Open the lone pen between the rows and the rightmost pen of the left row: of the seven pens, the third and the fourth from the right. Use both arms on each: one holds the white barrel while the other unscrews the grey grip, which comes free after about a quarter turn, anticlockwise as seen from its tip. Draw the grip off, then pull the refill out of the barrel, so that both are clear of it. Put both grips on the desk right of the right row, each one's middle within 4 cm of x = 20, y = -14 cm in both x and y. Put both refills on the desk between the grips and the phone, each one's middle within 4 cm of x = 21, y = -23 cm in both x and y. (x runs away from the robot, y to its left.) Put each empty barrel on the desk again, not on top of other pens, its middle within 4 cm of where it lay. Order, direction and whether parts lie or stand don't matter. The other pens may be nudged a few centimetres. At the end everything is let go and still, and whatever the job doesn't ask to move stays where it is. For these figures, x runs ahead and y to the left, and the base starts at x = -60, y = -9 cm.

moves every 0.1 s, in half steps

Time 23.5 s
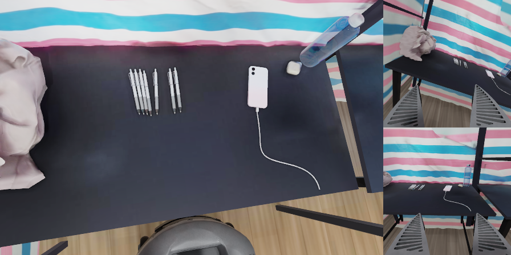C576 R610650183485536592599501516119e615610020 L486652167491536593592467522119e522610007 E500533

B505500500 E501496
B510501500
B515501500
B519501500
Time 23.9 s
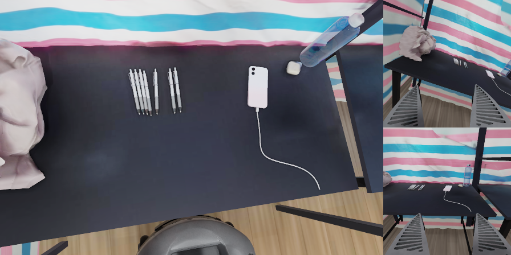C576 R610651184485536592599501516119e615610021 L486652168491536593592467522119e522610008 E500533

B521502500
B521502500
B522503500
B521503500
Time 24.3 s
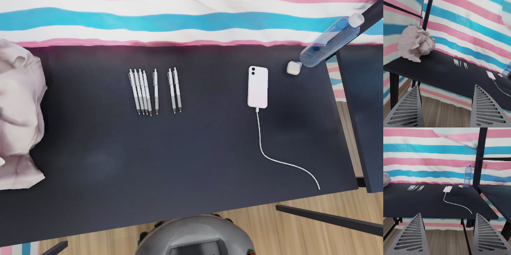C576 R609650190485536592599501516119e614610026 L485652173491536593592467522119e521609013 E500533

B522503500
B522503500
B522503500
B522504500
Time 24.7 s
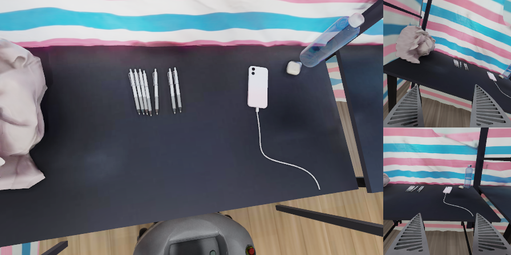C576 R608650194485536592599501516119e613610031 L484652178491536593592467522119e520609017 E500533

B522504500
B521504500
B521504500
B521503500
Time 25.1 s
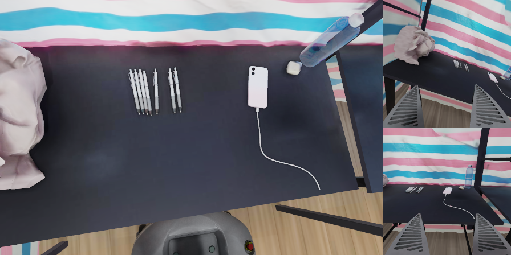C576 R607650199485536592599501516119e612610036 L483652182491536593592467522119e519609022 E500533

B521503500
B522503500
B522503500
B522504500
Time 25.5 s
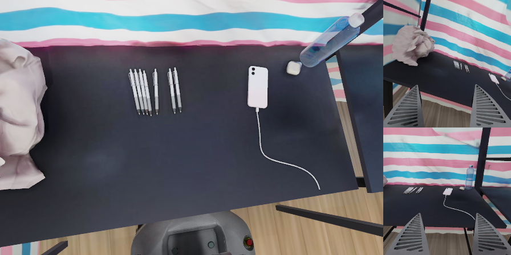C576 R606650204485536592599501516119e611610040 L482652187491536593592467522119e518609027 E500533

B522504500
B522504500
B522504500
B522503500
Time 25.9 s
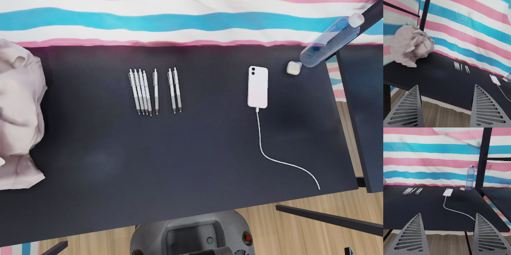C576 R605650208485536592599501516119e610610045 L481652192491536593592467522119e517609032 E500533

B521503500
B521503500
B521504500
B521504500
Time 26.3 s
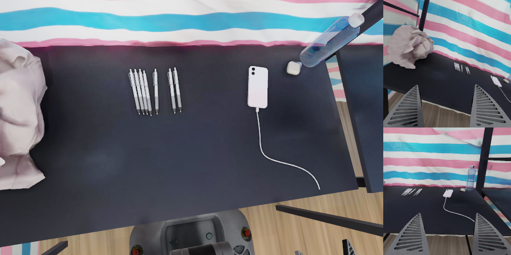C576 R604650213485536592599501516119e609610049 L480652196491536593592467522119e516609036 E500533

B522504500
B522504500
B522503500
B522503500
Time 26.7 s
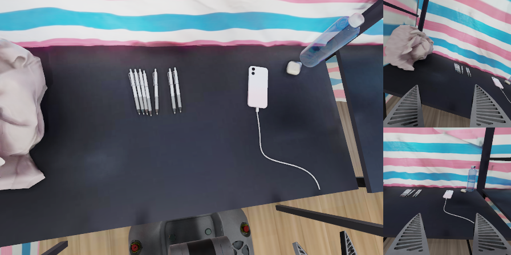C576 R603650218485536592599501516119e608610055 L479652201491536593592467522119e515609041 E500533

B522503500
B522503500
B521504500
B521504500
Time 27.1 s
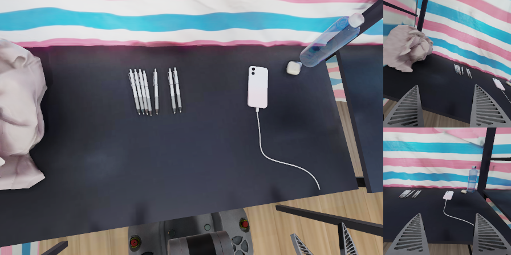C576 R602650223485536592599501516119e607610059 L478652206491536593592467522119e514609046 E500533

B521504500
B522504500
B522503500
B522503500
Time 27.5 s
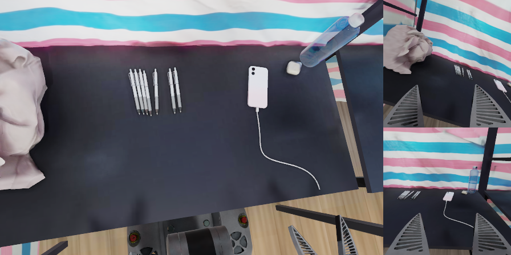C576 R601650227485536592599501516119e606610064 L477652211491536593592467522119e513609050 E500533

B522503500
B522503500
B521504500
B521504500
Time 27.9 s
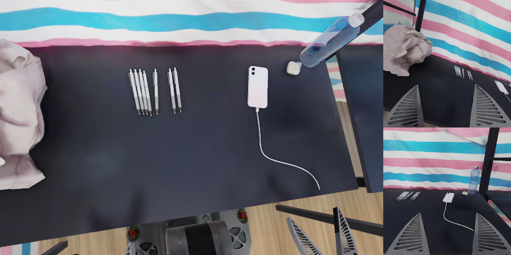C576 R600650232485536592599501516119e605610069 L476652215491536593592467522119e512609055 E500533

B521504500
B521504500
B522503500
B522503500
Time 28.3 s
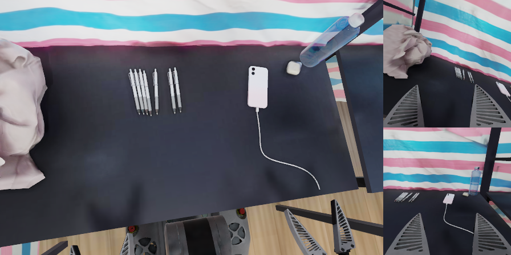C576 R599650237485536592599501516119e604610073 L475652220491536593592467522119e511609060 E500533

B522503500
B522503500
B522504500
B522504500
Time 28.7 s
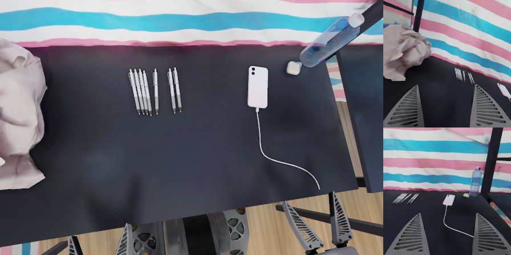C576 R598650242485536592599501516119e603610078 L474652225491536593592467522119e510609065 E500533

B522504500
B521504500
B521503500
B521503500
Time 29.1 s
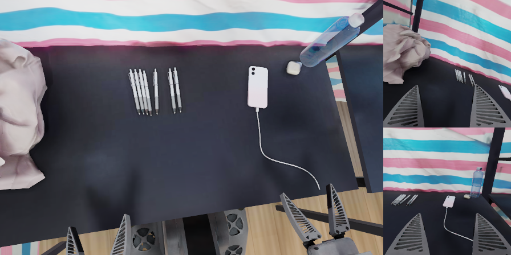C576 R597650246485536592599501516119e602610082 L473652229491536593592467522119e509609069 E500533

B521503500
B522504500
B522504500
B522504500
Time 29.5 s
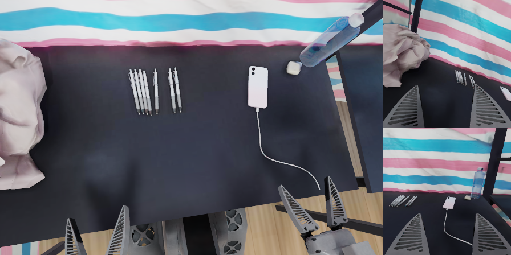C576 R596650251485536592599501516119e601610088 L472652234491536593592467522119e508609074 E500533

B522504500
B517503500
B512503500
B507502500
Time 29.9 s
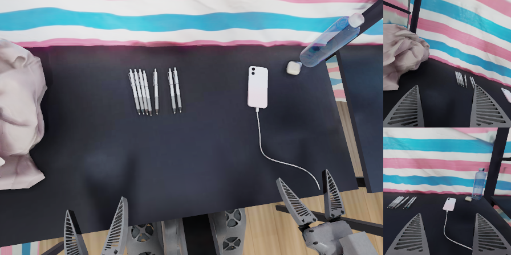C576 R595650255485536592599501516119e600610092 L471652238491536593592467522119e507610078 E500533

hold
hold
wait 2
R478508517494496511500 L508504519496512501500
R455514534487492522500 L513508538490522503500
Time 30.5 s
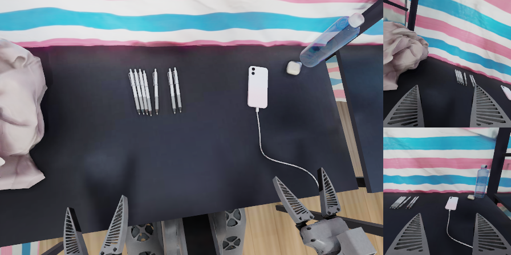C576 R592653256481538590598508518119e599615096 L471654240495539592593468519119e503614081 E500533

R446510545486490526500 L521504553490528503500e399604563
R443504549488488529500 L524498560491528505500e386602580
R445506549488488529495 L522502559491528509500
R445510549486490526495e488592623 L520504561489528509500
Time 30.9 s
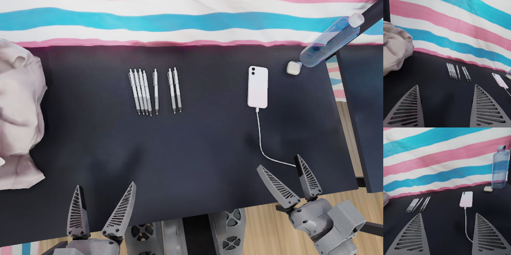C576 R580656264466542584593529523116e596635115 L476656249511547588596471504119e484632096 E500533

R443508549486490526486e488578623 L520504565489528509500
R447510549486490526489 L519504569489526509500e366540627
R447510549486490528484 L519506571489524511486e332492613
R443508549486490528490 L508514574484524514486e323460618
